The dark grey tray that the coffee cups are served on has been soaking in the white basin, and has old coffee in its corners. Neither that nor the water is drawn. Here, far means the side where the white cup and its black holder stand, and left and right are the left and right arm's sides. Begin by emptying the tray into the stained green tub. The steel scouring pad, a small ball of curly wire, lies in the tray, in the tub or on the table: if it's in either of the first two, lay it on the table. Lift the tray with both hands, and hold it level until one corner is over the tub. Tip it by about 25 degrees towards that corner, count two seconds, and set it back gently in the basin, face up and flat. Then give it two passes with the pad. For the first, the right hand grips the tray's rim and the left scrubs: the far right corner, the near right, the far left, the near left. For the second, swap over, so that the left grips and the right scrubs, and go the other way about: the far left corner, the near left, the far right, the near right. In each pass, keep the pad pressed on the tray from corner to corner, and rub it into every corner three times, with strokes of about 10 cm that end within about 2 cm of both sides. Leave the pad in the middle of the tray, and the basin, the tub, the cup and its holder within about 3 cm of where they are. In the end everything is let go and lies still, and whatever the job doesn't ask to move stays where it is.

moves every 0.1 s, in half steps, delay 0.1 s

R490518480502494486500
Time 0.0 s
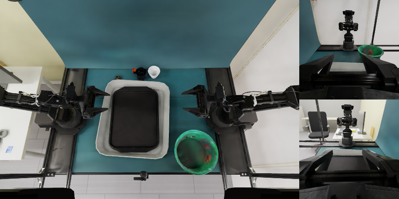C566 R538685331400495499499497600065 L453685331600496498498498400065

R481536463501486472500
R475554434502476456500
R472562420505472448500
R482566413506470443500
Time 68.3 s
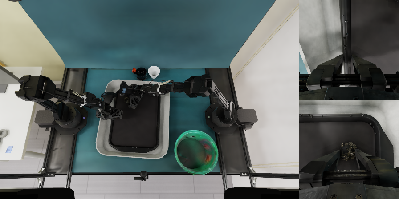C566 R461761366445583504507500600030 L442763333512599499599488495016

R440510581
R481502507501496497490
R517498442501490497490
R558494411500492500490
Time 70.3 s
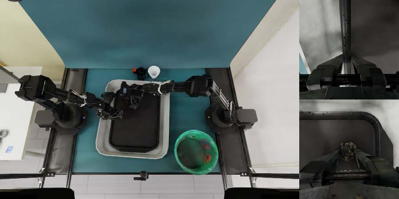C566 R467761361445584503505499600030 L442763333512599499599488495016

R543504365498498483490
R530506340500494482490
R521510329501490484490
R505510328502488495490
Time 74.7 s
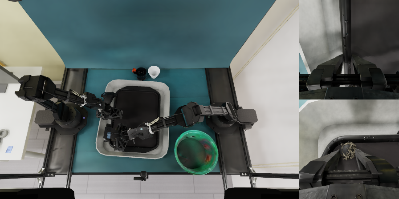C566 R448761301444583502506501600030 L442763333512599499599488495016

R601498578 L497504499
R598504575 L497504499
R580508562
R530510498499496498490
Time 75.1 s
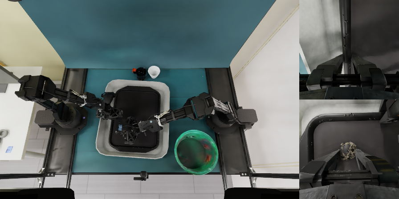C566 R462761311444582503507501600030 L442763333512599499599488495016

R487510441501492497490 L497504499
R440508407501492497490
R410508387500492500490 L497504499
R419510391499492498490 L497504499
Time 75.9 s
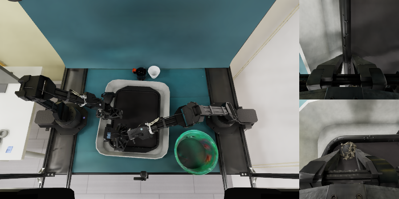C566 R447761301444583503506500600030 L442763333512599499599488495016

R601496576
R597498574 L497504499
R583498560 L497504499
R570498574498500492490 L497504499
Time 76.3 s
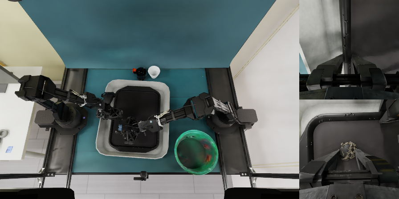C566 R463761313444583503507501600030 L442763333512599499599488495016

R567498598498500483490
R564498622498504479490
R567500632497506477490
R567502629497506477490
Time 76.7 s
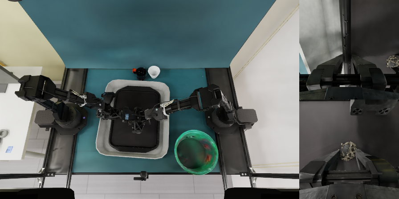C566 R473761328452588502505500600030 L442763333512599499599488495016

R567506625497506477490 L497504499
R569506624496504475490 L497504499
R570504626496504475490 L497504499
R571502601498504483490
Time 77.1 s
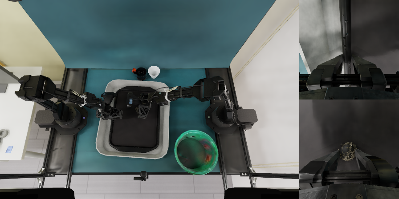C566 R483761350464593502506500600030 L442763333512599499599488495016

R571500571498504492490 L497504499
R588500565
R604500570 L497504499
R598504566
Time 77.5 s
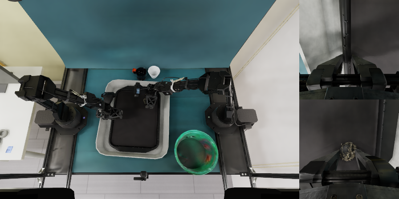C566 R497761364469595502506500600030 L442763333512599499599488495016

R582512559
R521514496499498498490 L497504499
R469512444499492498490 L497504499
R425510413499492498490
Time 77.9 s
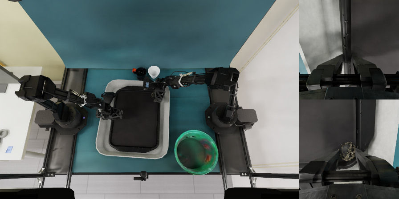C566 R507761373469595503508499600030 L442763333512599499599488495016

R393508389499490498490 L497504499
R399510393498490496490 L497504499
R417508406499490498490 L497504499
R479504468499496498490 L497504499
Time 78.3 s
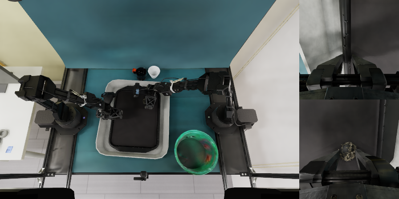C566 R491761360469595503507500600030 L442763333512599499599488495016

R528498524499502498490
R573496559 L497504499
R603496581
R600506579 L497504499
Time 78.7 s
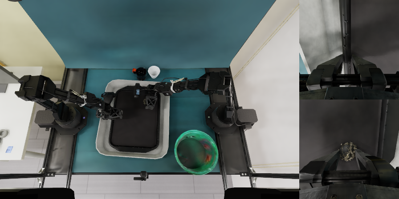C566 R497761364469595502506500600030 L442763333512599499599488495016

R582512559 L497504499
R520514494499498498490
R469512444499492498490
R424510411499490498490
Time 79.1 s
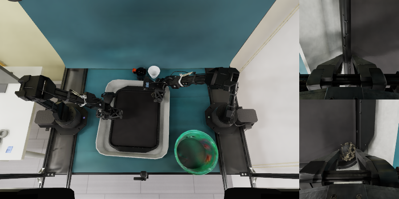C566 R507761373469595503508499600030 L442763333512599499599488495016

R394510388499490498490 L497504499
R401508392498490496490 L497504499
R417508406498490496490 L497504499
R452510435498492496490 L497504499
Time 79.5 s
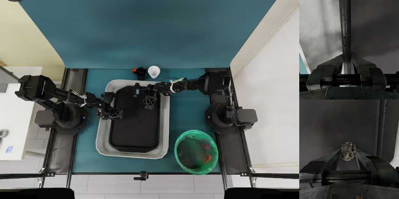C566 R492761361469595503507500600030 L442763333512599499599488495016

R477508456499494498490 L497504499
R490506467 L497504499
R491506471 L497504499
R491506471 L497504499
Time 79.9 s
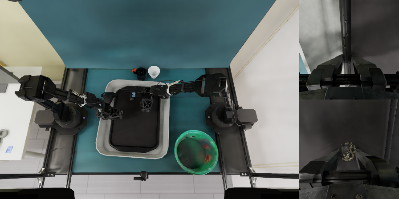C566 R489762358469595502506500600030 L442763333512599499599488495016

R491506471
R491506469
R491506471 L497504499
R516502505500500500490 L497504499
R541498540499504498490
R577496566
R605498585
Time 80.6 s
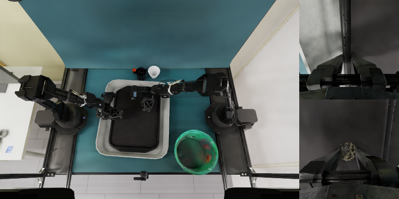C566 R494761361469595502505500600030 L442763333512599499599488495016

R600504579
R582512559
R520512494498496501490
R469512444499492498490
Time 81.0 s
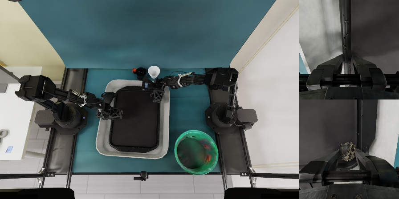C566 R507761373469595503508499600030 L442763333512599499599488495016

R425508413499492498490 L497504499
R393508389499490498490 L497504499
R400510390499488498490 L497504499
R419510405499490498490 L497504499
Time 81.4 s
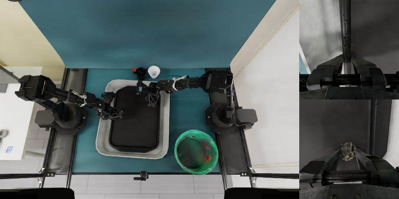C566 R495761364469595503508499600030 L442763333512599499599488495016

R453510392499492498490
R474508372499494498490 L497504499
R486508347499492498490 L497504499
R490508338499490498490
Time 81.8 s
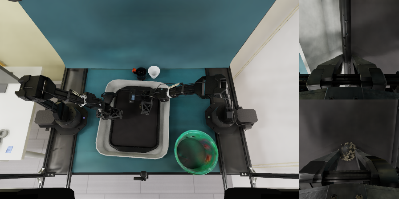C566 R487761351468595503508500600030 L442763333512599499599488495016

R494510336499490498490 L497504499
R497510342499490498490 L497504499
R500510344499490498490 L497504499
R500508344499492498490 L497504499
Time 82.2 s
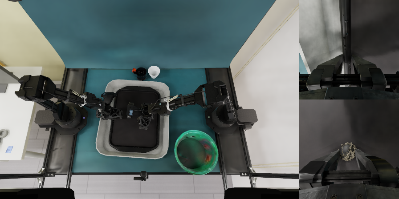C566 R485761328467595502507501600030 L442763333512599499599488495016

R524506368501492497490
R546500393501492497490 L497504499
R577500397501492497490
R599502392499494498490 L497504499
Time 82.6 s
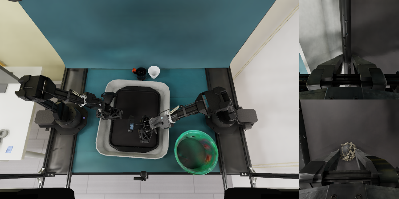C566 R489761310468595501506501600030 L442763333512599499599488495016

R593506397499492498490
R580510411500492500490 L497504499
R526512480501498497490
R481512537501502497490 L497504499
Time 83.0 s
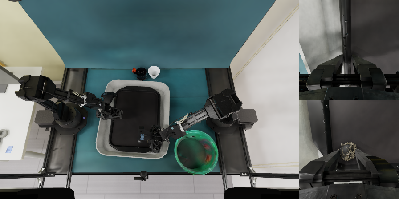C566 R501761296467595500505502600030 L442763333512599499599488495016

R440512579501506497490 L497504499
R411512607501508497490 L497504499
R416508602501508497490
R433510587501506497490 L497504499
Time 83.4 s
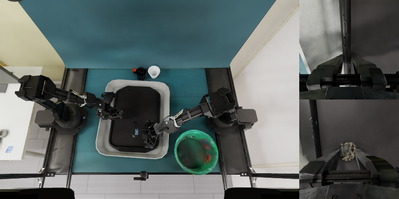C566 R491761306467595500505502600030 L442763333512599499599488495016

R485506515501500497490
R530500453501494497490 L497504499
R571500411502492499490 L497504499
R600500385501492497490 L497504499
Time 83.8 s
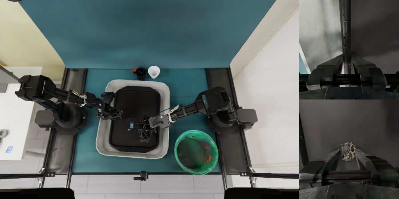C566 R490761310468595501508501600030 L442763333512599499599488495016

R596506389500490500490 L498504501
R581510408500492500490 L497504499
R526512480501498497490 L497504499
R480512540501504497490
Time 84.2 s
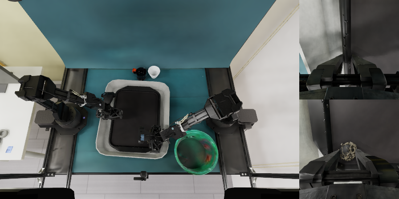C566 R501761296467594500505502600030 L442763333512599499599488495016

R440510579 L497504499
R410510608501506497490 L497504499
R414510603501508497490 L497504499
R433508587501508497490 L497504499
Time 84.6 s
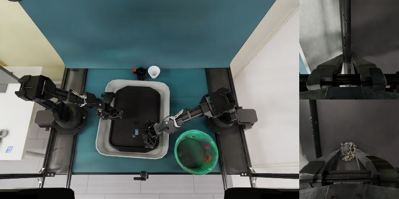C566 R489761309467595500506502600030 L442763333512599499599488495016

R487504514501500497490 L497504499
R528498449501492497490 L497504499
R570500409502492499490
R599500383500492500490 L497504499
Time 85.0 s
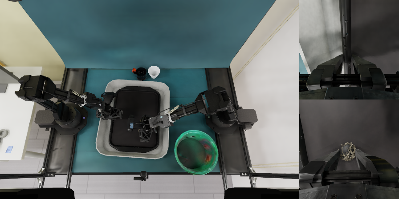C566 R489761311468595501508501600030 L442763333512599499599488495016

R596506389499490498490 L497504499
R581510408501490497490 L497504499
R529512487502500499490 L497504499
R486512550501504502490 L497504499
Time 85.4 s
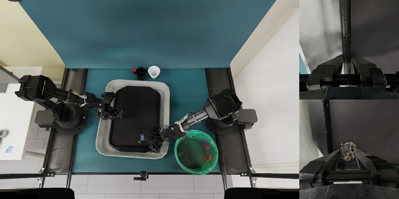C566 R501761296468595500505502600030 L442763333512599499599488495016

R452508595
R431512628501506502490
R419512644502508504490 L497504499
R418512642502508504490
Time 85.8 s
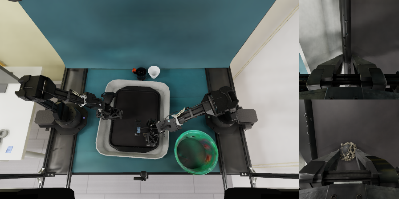C566 R493761309465594500505502600030 L442763333512599499599488495016

R426512626501506502490
R436512615 L497504499
R452512586500504500490 L497504499
R464508566 L497504499
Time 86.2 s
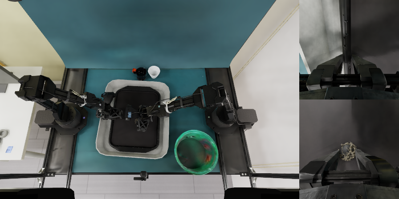C566 R480761329463593501506501600030 L442763333512599499599488495016

R482508539 L497504499
R491506523 L497504499
R496506513 L497504499
R498504513 L497504499
